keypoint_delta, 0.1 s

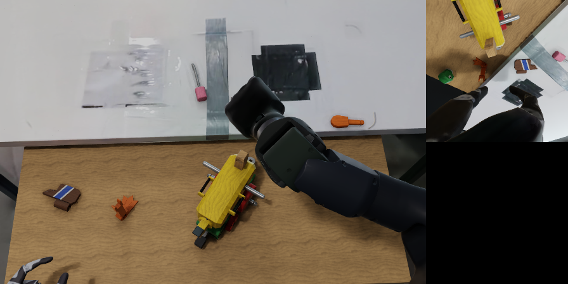R 72 741 374, 26 94 22, -65 0 76, 34, tips 0 101 170, 1 153 187, -13 98 116, -31 103 119, -51 105 116. L -273 829 137, 64 -28 71, -74 1 67, 33, tips 36 90 175, 37 141 185, 37 94 119, 53 96 115, 70 102 112. Camera 905, 0 91 42, 100 0 0

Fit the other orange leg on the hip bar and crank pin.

R514523499520493496517495510t500500500i500499500 L500500500496500504504500497t500500500i500499500l500500500
